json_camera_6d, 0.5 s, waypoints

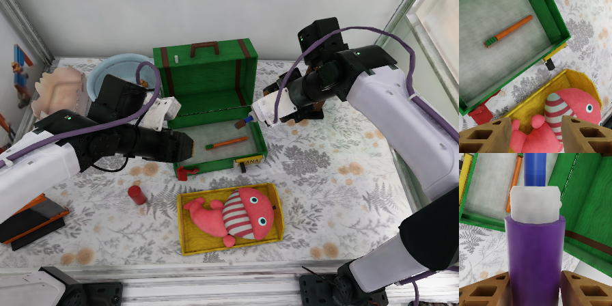R 105 -112 624, -43 9 90, -47 -88 -13, 33. L -104 -8 590, 58 13 80, 80 5 -59, 37. Camera 702, 6 -48 -88
{"right": {"position": [0.105, -0.112, 0.624], "rotation": [-0.776, 0.474, -0.417, -0.466, -0.876, -0.128], "gripper": 0.033}, "left": {"position": [-0.104, -0.008, 0.590], "rotation": [0.111, -0.991, 0.074, 0.804, 0.046, -0.593], "gripper": 0.037}}

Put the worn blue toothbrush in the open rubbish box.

{"right": {"position": [0.105, -0.112, 0.624], "rotation": [-0.776, 0.474, -0.417, -0.465, -0.876, -0.129], "gripper": 0.022}, "left": {"position": [-0.026, -0.066, 0.564], "rotation": [0.115, -0.970, -0.212, 0.509, 0.241, -0.826], "gripper": 0.036}}
